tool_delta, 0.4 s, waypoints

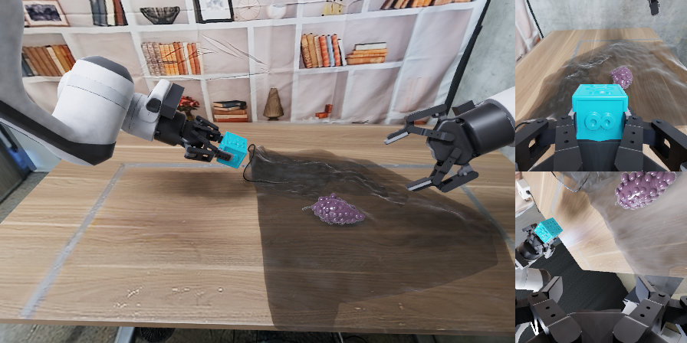R 257 301 375, -84 54 0, 45 70 -55, 85. L -73 360 508, 89 45 4, 2 4 -100, 43. Camera 536, 0 65 76, 100 0 0

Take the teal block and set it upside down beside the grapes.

R525489531538482458500 L584572592499536496460
